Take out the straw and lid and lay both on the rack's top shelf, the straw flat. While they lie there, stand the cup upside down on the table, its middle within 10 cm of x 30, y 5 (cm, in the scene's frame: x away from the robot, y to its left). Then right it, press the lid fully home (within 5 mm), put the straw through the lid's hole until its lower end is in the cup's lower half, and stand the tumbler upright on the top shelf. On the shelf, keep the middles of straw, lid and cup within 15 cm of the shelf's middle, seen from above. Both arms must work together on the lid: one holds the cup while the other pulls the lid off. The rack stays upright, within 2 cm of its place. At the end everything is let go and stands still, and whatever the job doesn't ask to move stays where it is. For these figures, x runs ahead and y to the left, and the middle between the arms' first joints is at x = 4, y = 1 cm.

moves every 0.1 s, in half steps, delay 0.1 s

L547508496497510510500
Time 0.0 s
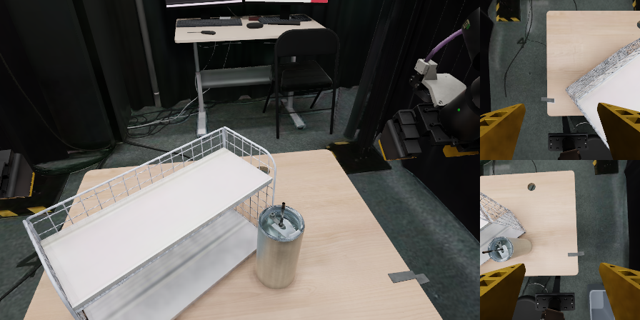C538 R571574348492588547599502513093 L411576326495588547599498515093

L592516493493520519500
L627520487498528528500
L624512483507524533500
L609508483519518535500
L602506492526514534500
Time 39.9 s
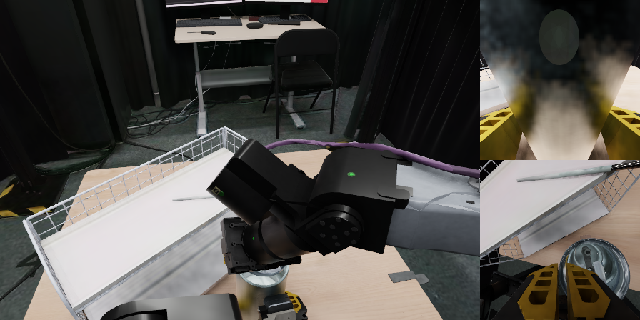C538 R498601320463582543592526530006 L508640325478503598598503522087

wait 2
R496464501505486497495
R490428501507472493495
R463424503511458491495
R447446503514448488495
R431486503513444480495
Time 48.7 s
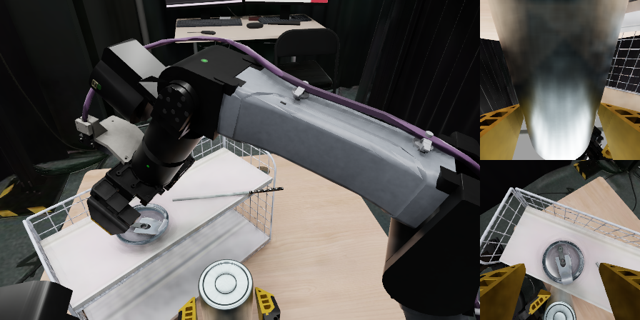C538 R459583331448582523540500592093 L494620315482505598402500482093

L503518506497498506500
L501518504497498506500
L499518504497498506468
L499518504497498506468
L499518504497498506475
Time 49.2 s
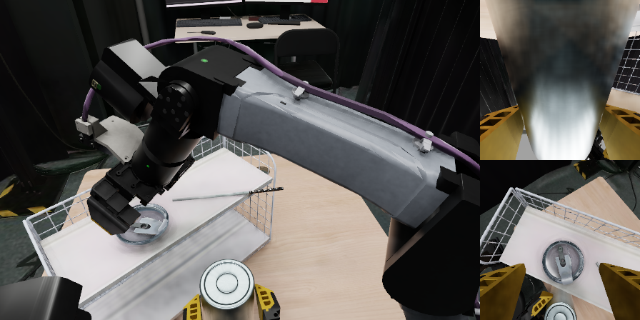C538 R459583331448582523540500592093 L494619316481504598402501481086

L497518504495500505475
L495518503495500503475
L496518501494500503490
L496518501494500503490
L498518502494502503490
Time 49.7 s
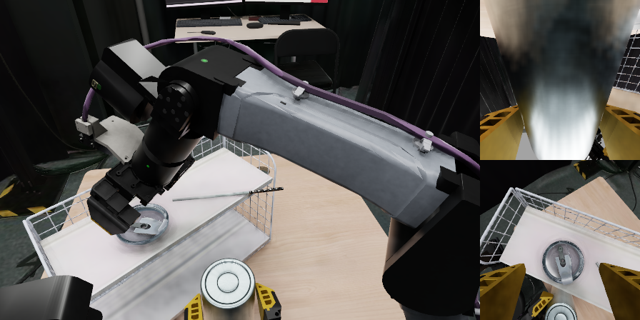C538 R459583331448582523540500592093 L494619316480502598402501480086

L498518502492502503490
L500502502498502473490
L500486502504500442490
L508486503510500413490
L515488506516500387490
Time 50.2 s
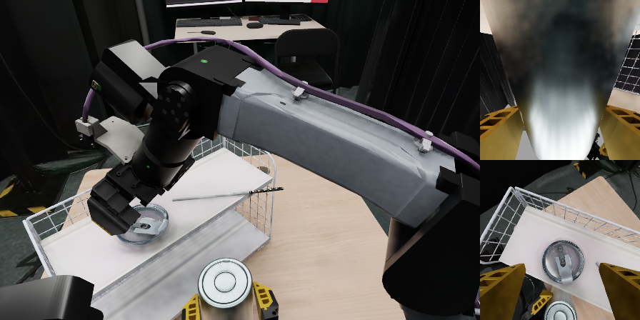C538 R459583331448582523540500592093 L493619316478501598403506478086

L525496508518500371490
L533504509520502359490
L539512509522504356490
L539514509523502360490
L539512511525500364490
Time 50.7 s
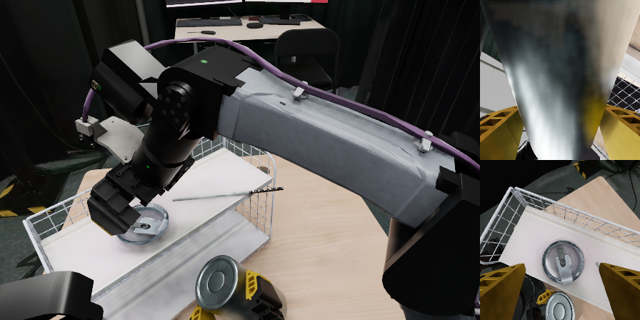C538 R459583331448582523540500592093 L494620318478503597425563481086

L533506511527498366490
L533500511531496365490
L533494511533494363490
L533492511533494361490
L533490511533494361490
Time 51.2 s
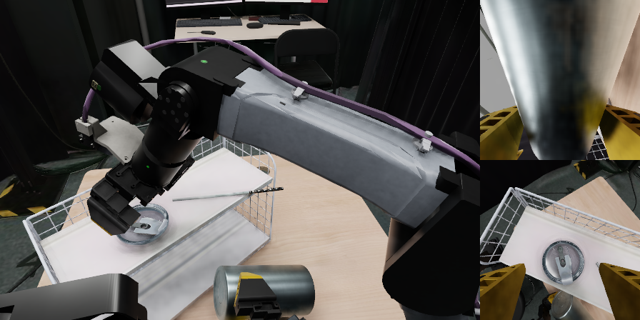C538 R459583331448582523540500592093 L498627320479506598480597490086

L535486511536494360490
L537486511536494360490
R498526502 L539484513536494358490
R495554505 L539482513536494356490
R497562506 L541480514536494356490
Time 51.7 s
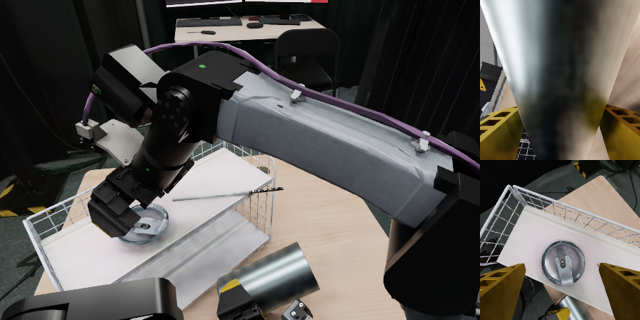C538 R459587331449583522540500592093 L501632322478505597543590504086

R491542509503500508500 L542480514536494354490
R488508511506500515500 L544486514536494358490
R488490511508500515500 L543492512536494360490
R493482507506500513500 L535498509530496383490
R497482508505500509500 L529502506526496403490
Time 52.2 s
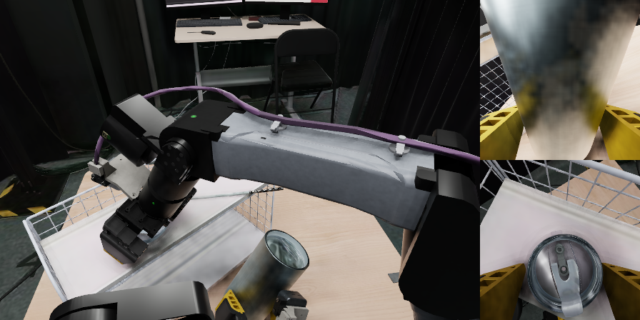C538 R458599331451584521540500592093 L504637324478505597588543518086

R501482504503500506500 L525504506521498424490
R502482502 L525504506519498436490
R504482503 L522496503515500454490
R504482503 L520488503511500467490
R504482503 L518484500507502477490
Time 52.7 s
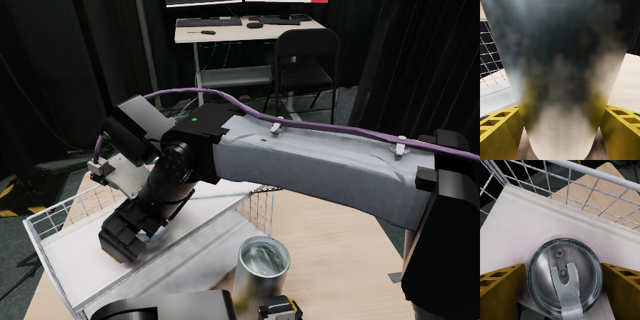C538 R458599332449583522540500592093 L506642325477504597597511522086

R504486503 L518482500504502482490
R504492503 L516482500504502484490
L516480500504502486490
L516482500504502486490
L514482500504502488490
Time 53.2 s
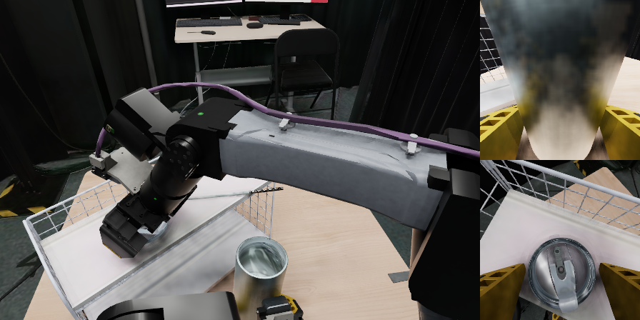C538 R458597332448582523540500591093 L506642325477503597597507523086

L514486500501502490490
L510488499501502492490
L508492499
L504494499
L502494500
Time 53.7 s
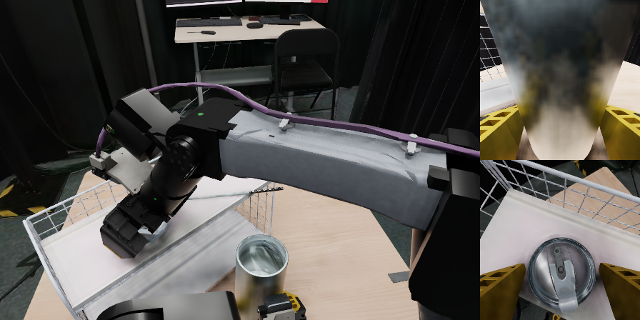C538 R458597332448582523540500592093 L507641325477503597597503523086

L502494500
L502494500
L502492500
L502490500
L500492500
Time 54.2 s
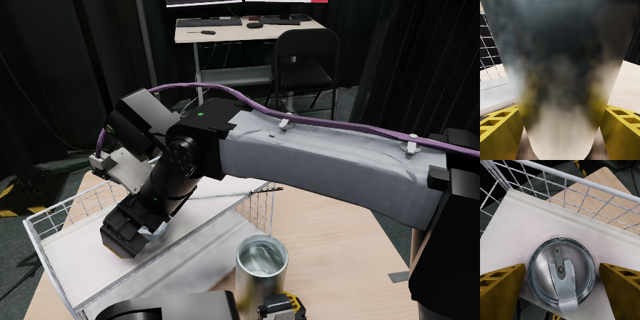C538 R458597332448582523540500592093 L507641325478504597597503522086

L500496500
hold
hold
hold
R498500498498500500467 L500500500500500502514
R498500500498500500467 L500500500500500502508
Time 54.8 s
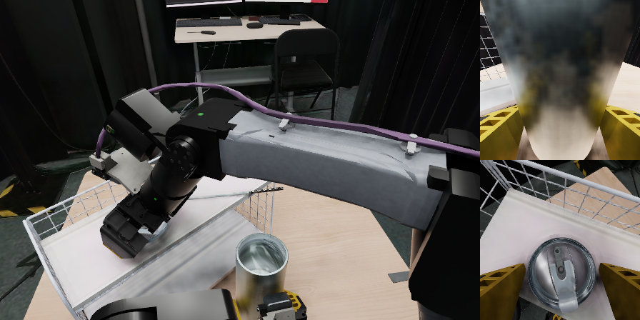C538 R458597332448582523540500592089 L508640325478504597597502522086

R498500500500500500477 L500500500500500502507
R498500500500500500477 L498504500
R498500500500500500477 L496506499
L496506499
L496506499
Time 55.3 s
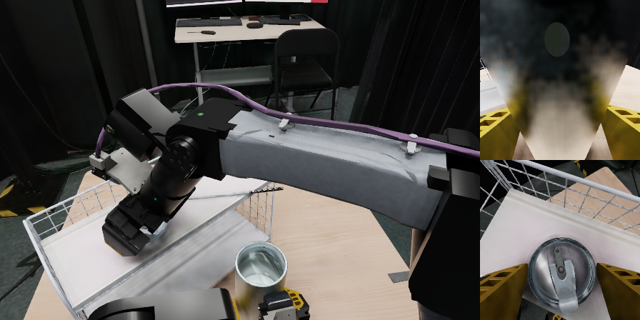C538 R458597332448582523540500592084 L508639325478503597598501522093

L496506499
R504468499500502500490 L496506499
R508436499500506500490 L496508497
R527432496500520498490 L496508497
R545456494499534494490 L496508499
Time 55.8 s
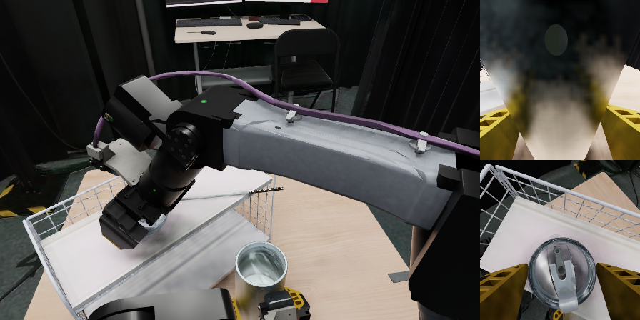C538 R458590332445580524540500592084 L508639325478503597598501522093

R570502490494548485490 L494508499
R583504487498554488490 L496508499
R589498484501558492490 L496508497500500502468
R590492488505560497490 L498506500500500502468
R590492492505562497490 L498506500500500502475
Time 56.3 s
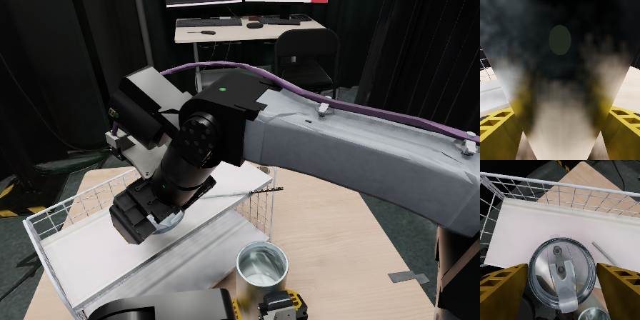C538 R468588330455583533561501579084 L508639325478503597597502522086

R592498495505562497490 L498506500500500502475
R596504495503562496490 L500506500500500502475
R602508494503562494490 L498506500
R606506492503562494490 L498506500
R608506491503562494490 L500506500
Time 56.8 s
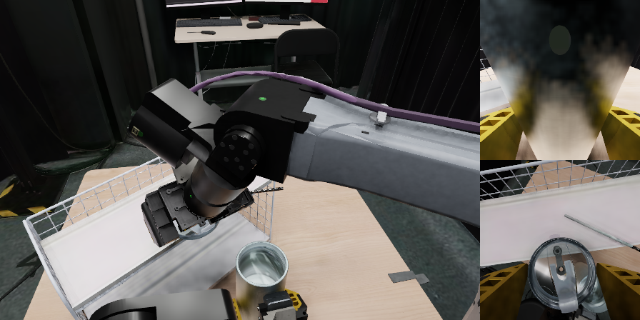C538 R482588328467583545583503556084 L508639325478503597597502522086

R613506489505560495490 L500506500
R616508490505560493490 L500506500
R618508490507560493490 L500506500
R618508490509560493490 L500506500
R592508493509546491490 L500506500
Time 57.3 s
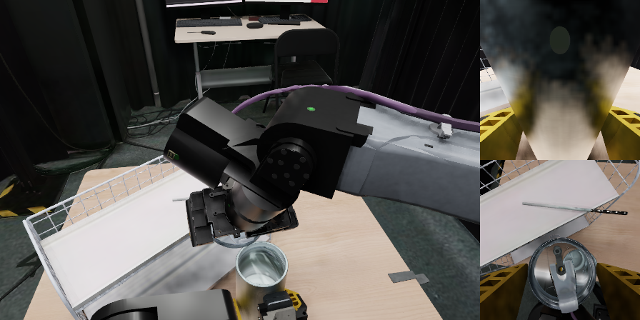C538 R499590325482584551596505526084 L508639325477503597597502523086

R563504497509530491490 L500506500
R540500502510518489490 L500506500
R532502502510512487490 L500506500
R530502502508510487490 L500504500
R530502502508508487490 L500506500
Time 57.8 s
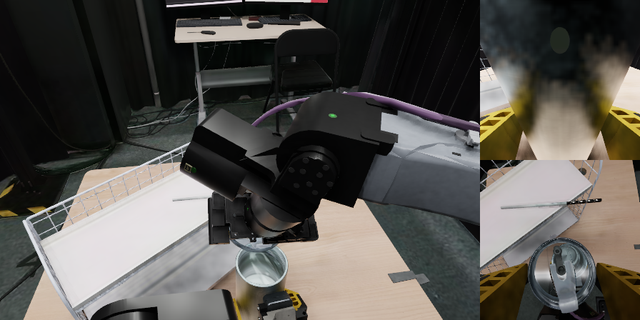C538 R505590324488584554599506512084 L508639325477503597597502523086

R526502502508506489490 L500506500
R520500503505504491490 L500506500
R512496502505502495490 L500504500
R506496503 L500504500
R502496502 L500506500
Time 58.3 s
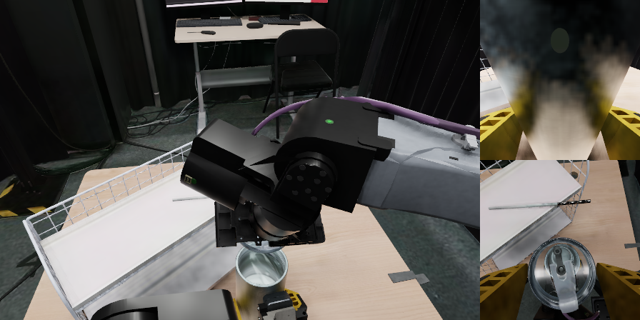C538 R508590325494582556600501509084 L508639325477503597597502523086

L500506498
L500504498
L500504500
L500506500
R496526499 L500506500
R498552498 L500504500
R496572497 L500504500
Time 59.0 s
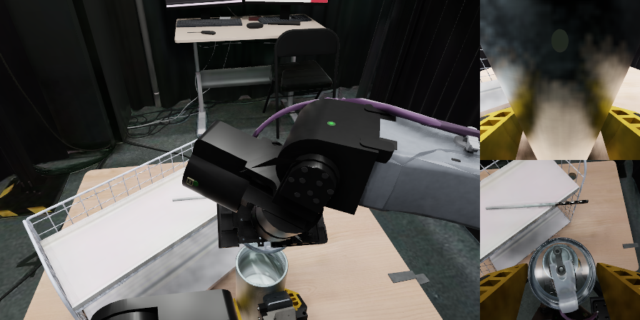C538 R510592324496582557600499509084 L508639325477503597597502523086

R486572502501498506490 L500504500
R477552505502498512490 L500504500
R475536507504498515490 L500504500
R473514508504498515490 L500504500
R475504507502498512490 L500506500
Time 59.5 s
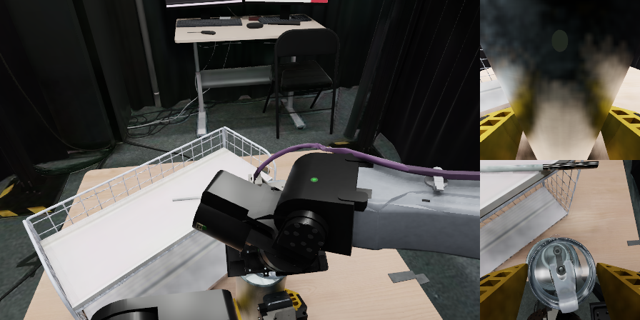C538 R512605324498583556600496509084 L508639325477503597597502523086

R479498505503498508490 L500504500
R483500504501498506490 L500504500
R486500502 L500506498
R486500502 L500506498
R488502502 L500504500
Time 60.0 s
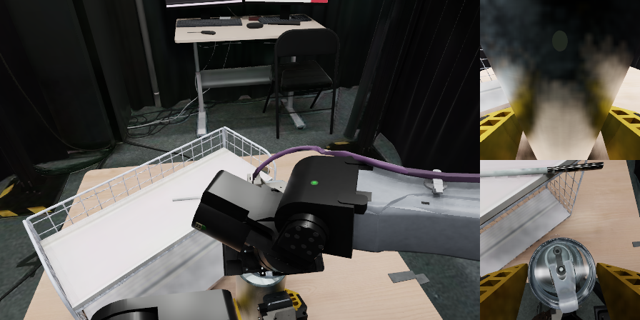C538 R510605324496582557600499509084 L508639325477503597597502523086

R490502501 L500504500
R494504499 L500504500
R496504499 L500506500
R498504498 L500504500
R500504498 L500504500
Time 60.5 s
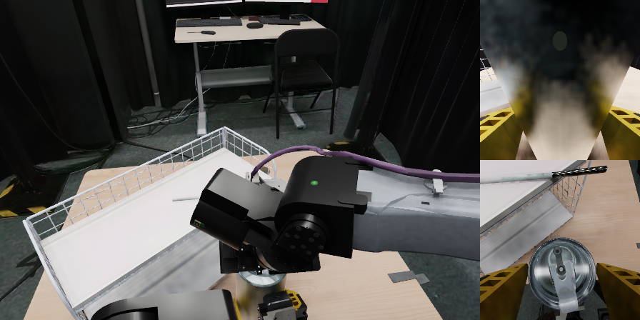C538 R509605324494582557600501509084 L508639325477503597597502523086

R500504498 L500506500
R500504498 L500506500
R500504498 L500504500
R500504498 L500504500
R500504498 L500506498
R500504498 L500506498
R500504498 L500506500
R500504498 L500504500
R500504498 L500504500
L500506500
L500504500
L500504500
R502506498 L500506500
R502508498 L500504500
R502510498 L500504500
R500510500 L500506498
R498510502 L500504498
R496510501 L500504500
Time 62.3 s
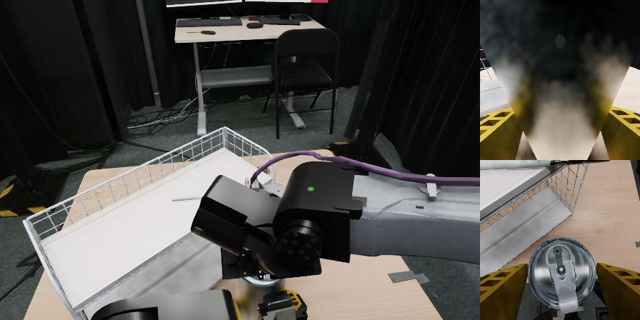C538 R510607324496583556600499510084 L508639325477503597597502523086

R494510503 L500504500
R494512503501502506490 L500504500
R500500500500500500490 L500504500
R500500500 L500504500
L500504500
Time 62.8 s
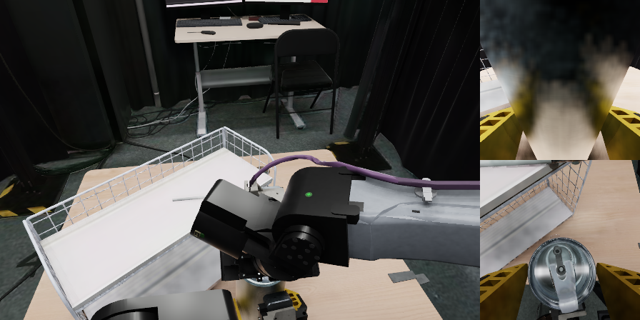C538 R509608324495582557599499510084 L508639325477503597597502523086

L500504500
R507518493495500495490 L500504500
R512536486489498490490 L500504500
R521550477484498486490 L500504500
R528556472478498481490 L500504500
R537568463473498474490 L500504500
R545578454466496469490 L500504500
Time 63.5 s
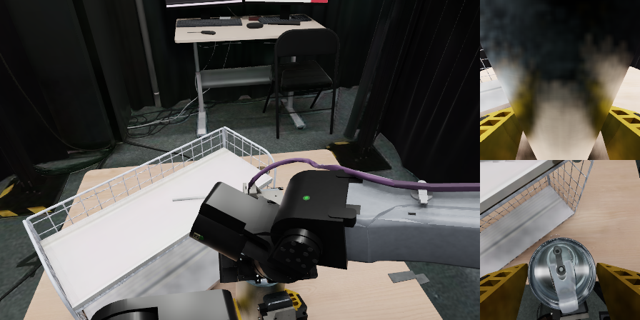C538 R508609324494582557599500511084 L508639325477503597597502523086

R545578454466496469490 L500504500
R547570454468496471490 L500504500
R549570454468496469490 L502504500
R549570454468496469490 L502504500
R539556465475498476490 L502504500
R530540476482498481490 L502504500
R523528483488498486490 L502504500
R517518490493500491490 L502504500
R513508496497500494490 L502504500
R510502499501500496490 L500504500
R510502499 L502504500
R510502499 L500504500
R510502497 L502504500
R510502497 L500504500
R510502499 L502504500
R510502499 L502504500
R510502497 L500504500
R510502497 L502504500
R506500499500500498514 L500504500
R502496500500500500510 L502504500
